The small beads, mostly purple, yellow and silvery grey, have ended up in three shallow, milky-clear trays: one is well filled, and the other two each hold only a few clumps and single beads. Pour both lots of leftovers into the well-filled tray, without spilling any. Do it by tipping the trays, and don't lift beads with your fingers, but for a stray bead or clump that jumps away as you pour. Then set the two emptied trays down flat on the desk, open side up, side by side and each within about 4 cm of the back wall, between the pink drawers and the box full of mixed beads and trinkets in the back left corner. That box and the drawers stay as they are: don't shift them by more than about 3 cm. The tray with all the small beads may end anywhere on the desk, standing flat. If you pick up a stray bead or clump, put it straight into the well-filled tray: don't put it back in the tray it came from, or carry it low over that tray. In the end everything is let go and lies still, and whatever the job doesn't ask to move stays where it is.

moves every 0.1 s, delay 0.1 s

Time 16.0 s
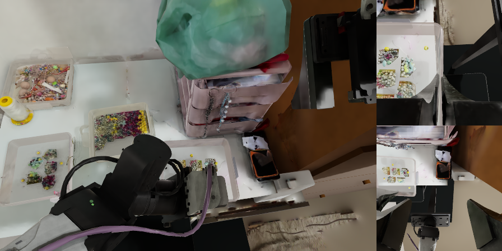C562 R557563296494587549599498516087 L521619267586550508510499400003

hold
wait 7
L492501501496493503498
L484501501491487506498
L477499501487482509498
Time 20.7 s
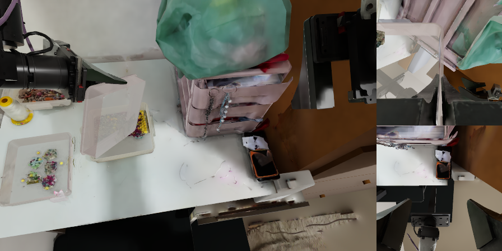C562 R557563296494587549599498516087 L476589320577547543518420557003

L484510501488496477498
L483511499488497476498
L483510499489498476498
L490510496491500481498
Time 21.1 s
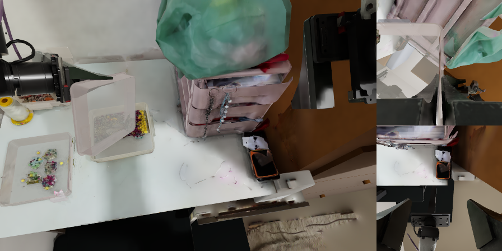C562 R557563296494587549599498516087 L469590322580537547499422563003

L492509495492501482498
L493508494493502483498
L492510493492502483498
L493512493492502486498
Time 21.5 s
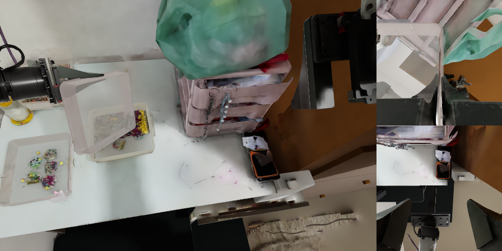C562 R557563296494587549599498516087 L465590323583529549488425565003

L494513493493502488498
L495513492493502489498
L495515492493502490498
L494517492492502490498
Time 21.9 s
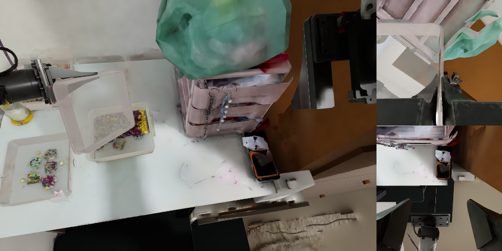C562 R557563296494587549599498516087 L463590323583524550482427566003

L495517492492502491498
L498517491493503492498
L500516491493504493498
L501515491494504493498
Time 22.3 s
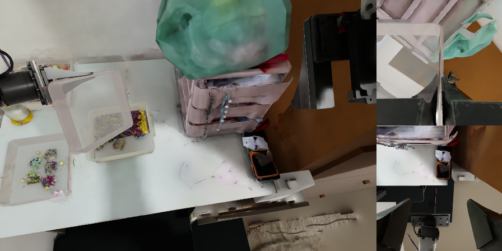C562 R557563296494587549599498516087 L461590324583523551479428566003

L501516491494504494498
L501515491494504494498
L501515491494503494498
L501514492494503495498
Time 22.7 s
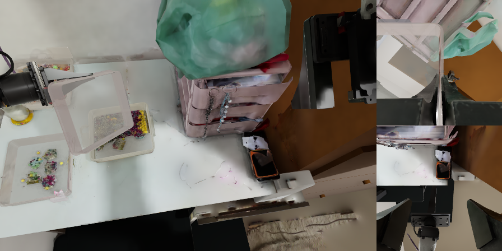C562 R557563296494587549599498516087 L461592323584522549479430568003

L501508494496502497498
L501501498
L501499498
hold
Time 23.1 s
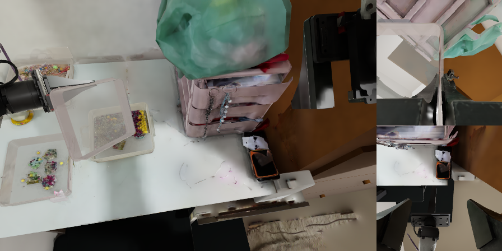C562 R557563296494587549599498516087 L461594322586521547478432570003

hold
hold
L503497499500499508498
L506495498501499517498
L507489500504499524498
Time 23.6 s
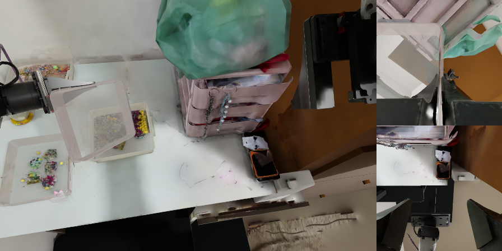C562 R557563296494587549599498516087 L461595321586523546479434572003

L507481502508499530498
L507479502509501532498
L506481503508502532498
L503488505507503532498
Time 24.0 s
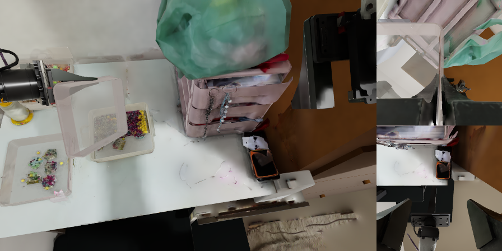C562 R557563296494587549599498516087 L463592323579539547495427568003

L500495506506503532498
L499498507506503532498
L498501509506503532498
L497506511506503532498
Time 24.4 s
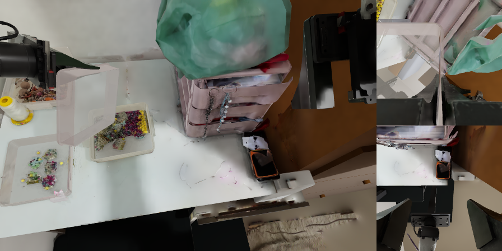C562 R557563296494587549599498516087 L464586326567556549520423560003

L495510512506503532498
L494512513507503532498
L492511515508503532498
L492508519511503532498
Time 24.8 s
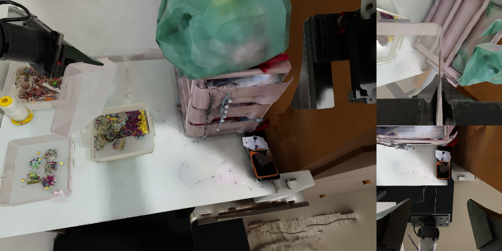C562 R557563296494587549599498516087 L465587329553568550542427554003

L491506523513502532498
L490503529516501530498
L490499534519501529498
L489503533519501530498
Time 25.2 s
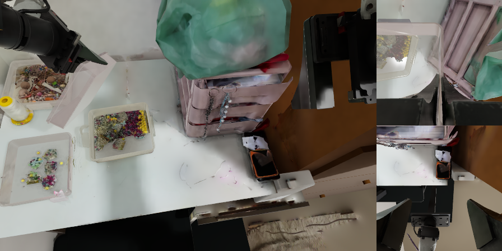C562 R557563296494587549599498516087 L465590333539574555561435545003

L489507531518501531498
L490503529519500531498
L489502528519500532498
L488504527519500532498
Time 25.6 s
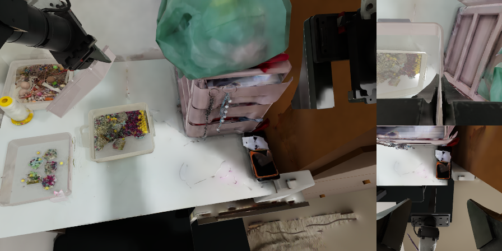C562 R557563296494587549599498516087 L466594337524575562577446535003

L487502528521499532498
L487507529521499532498
L487508530521499531498
L487505532522499531498
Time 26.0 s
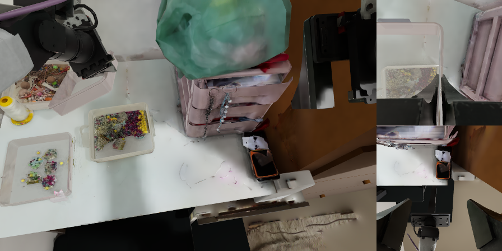C562 R557563296494587549599498516087 L466604340510574567590464526003

L487505534523499531498
L487507534523499531498
L487509534523498530498
L488513535523498529498
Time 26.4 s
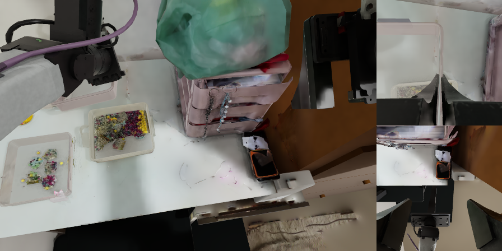C562 R557563296494587549599498516087 L466611344499567574596481518003

L488516534522498529498
L483510541520497522498
L478504547519496516498
L478491542518495510498
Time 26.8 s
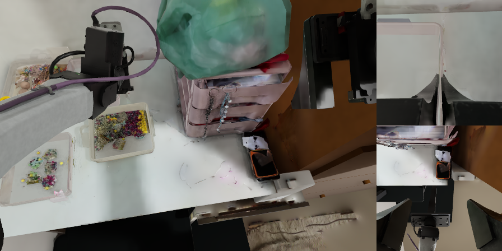C562 R557563296494587549599498516087 L465624350490558581599500512003

L482490535515495506498
L486488530514496504498
L490495526512497503498
L493499522510498503498
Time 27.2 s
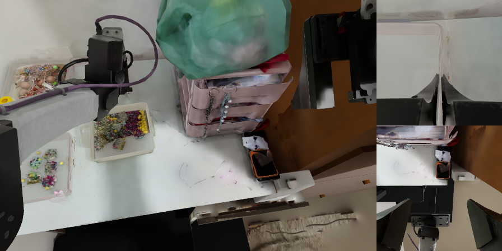C562 R557563296494587549599498516087 L462631355489554583599502512003

L494499518509497502498
L495494517509497501498
L495491516509496500498
L495493514508496500498
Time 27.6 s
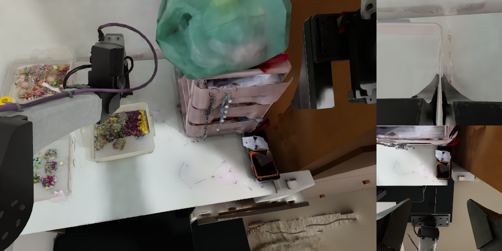C562 R557563296494587549599498516087 L462635356489555583599502512003

L495496512507495500498
L495499511506495499498
L495501510506495499498
L495503509505495499498
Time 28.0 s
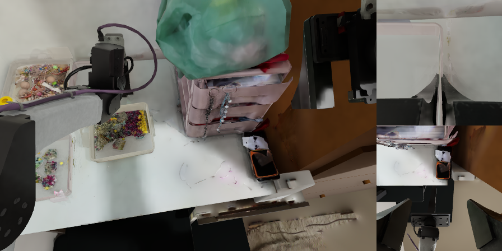C562 R557563296494587549599498516087 L463635357490553584599500512003

L495502507504496500498
L494502506504496501498
L494502506503496501498
L494502506503496501498
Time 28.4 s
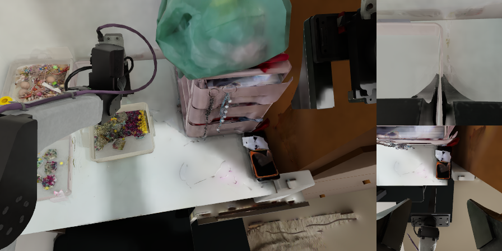C562 R557563296494587549599498516087 L463635358490552585599499513003

L494502505503496501498
L494502505503496501498
L494501505503496501498
L495501503502497501498
L496501501
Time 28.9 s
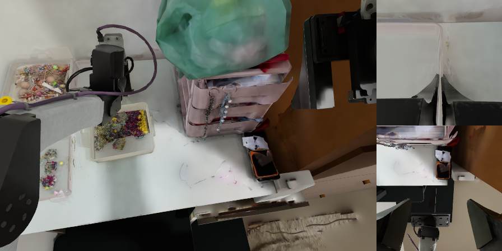C562 R557563296494587549599498516087 L463636359489550586599499513003

L497501500
L497500499
L497500499
L497500499
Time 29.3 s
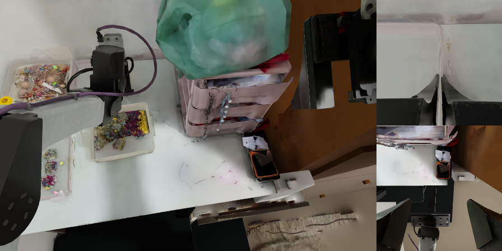C562 R557563296494587549599498516087 L462636359488549586599499514003

L498500499
L498500499
hold
hold
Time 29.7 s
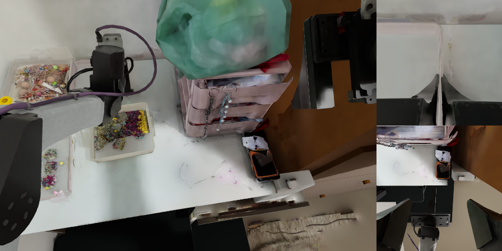C562 R557563296494587549599498516087 L462636360487549586599499515003

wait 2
L500500499499500500524
L500500499499500500524
L500500500499500500518
L501498501
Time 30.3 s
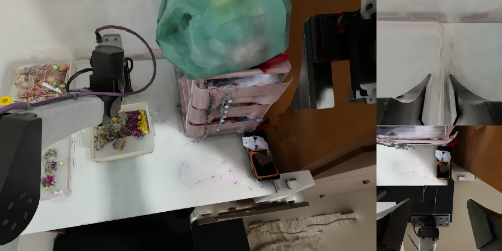C562 R557563296494587549599498516087 L461636359487550586599499515025

L501498501
L501498501
L502480503504500500500
L502462506507500499500
L501444507511500498500
L500427508514499497500
L501429509514499497500
L498434498513499496500
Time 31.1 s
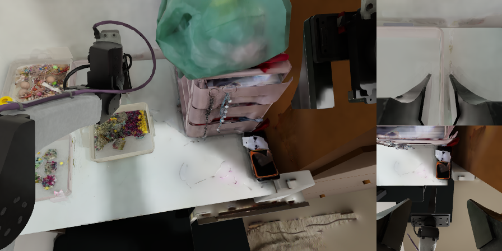C562 R557563296494587549599498516087 L461631359487548587599498516026

L496445487511499496500
L492458471508499496508
L490463464507499496508
L492465470508499497505
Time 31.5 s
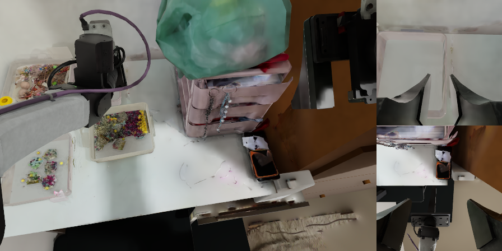C562 R557563296494587549599498516087 L458622351486546587598497517033

L493466472508500497500
L494469471508500498500
L493473467507500498500
L493475466507500499500
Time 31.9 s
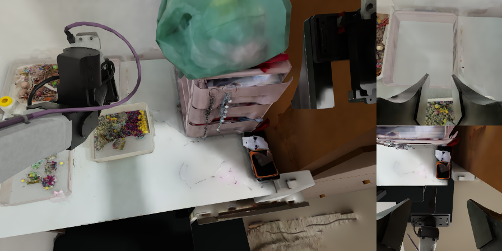C562 R557563296494587549599498516087 L455621338485549586598497518033

L492477466506501500500
L492480465505501500500
L491482465503501501500
L492485464502502501500
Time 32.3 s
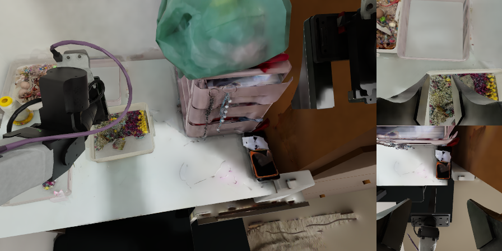C562 R557563296494587549599498516087 L452621327484551585598498519033

L492489462500502502500
L495491472500503502500
L496493470499503502500
L495493466499503501500
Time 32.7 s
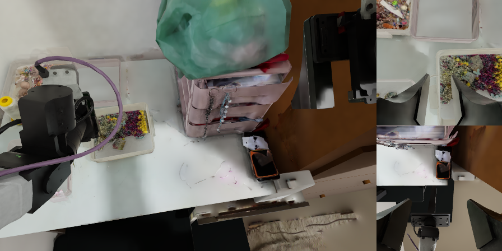C562 R557563296494587549599498516087 L449620316483553583598500519033

L494495456499503501500
L496492469500503501500
L497492470501504500500
L496494469501503500500
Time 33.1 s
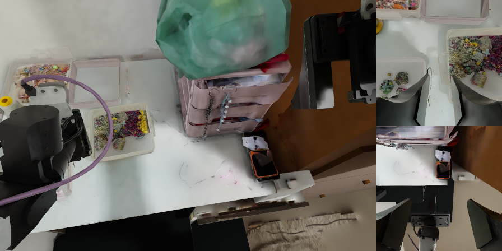C562 R557563296494587549599498516087 L447620305483554582598502520033

L495496463500503500500
L498493472501503500500
L499494478502504500500
L499498480501504500500
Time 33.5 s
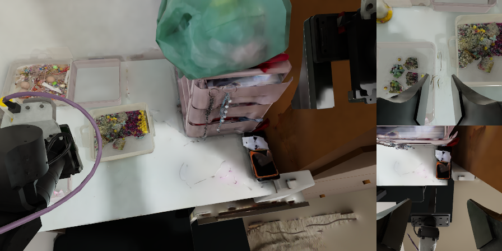C562 R557563296494587549599498516087 L444619295481554582598502521033

L499500480501503499500
L502497484502504499500
L503497487502504499500
L504497489502504499500
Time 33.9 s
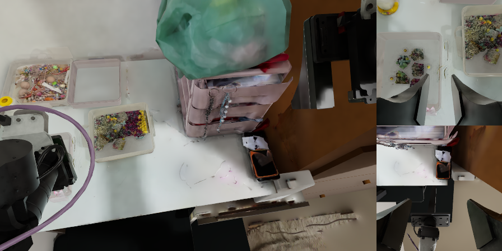C562 R557563296494587549599498516087 L442620290480555581598503522033

L502499491503503498500
L501500492505503498500
L499501494507502498500
L502497498508502498500
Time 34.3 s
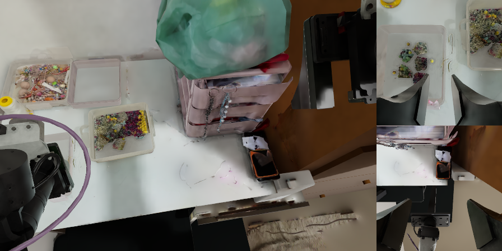C562 R557563296494587549599498516087 L440623286479556580597503523033

L504490504510503498500
L506486508510503498500
L506485508509503498500
L506486507508503498500
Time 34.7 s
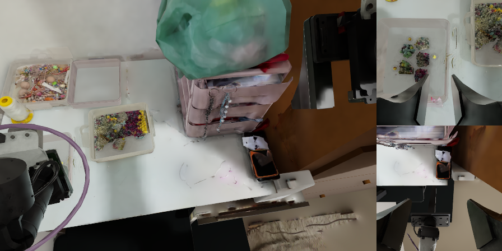C562 R557563296494587549599498516087 L440623285479555581597502524033

L506487506508503498500
L506489506507503498500
L505494504504503499500
L504498502502502499500
